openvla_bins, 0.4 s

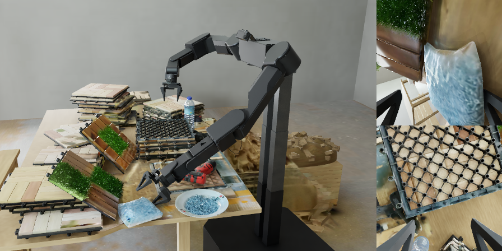R -99 -149 2245, -6 100 -8, -99 -4 13, 72. L -174 290 1617, -77 63 -11, 51 71 49, 100. Camera 878, 0 -94 -34

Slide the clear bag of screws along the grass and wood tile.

128 128 128 128 128 128 185 128 127 127 124 125 137 255
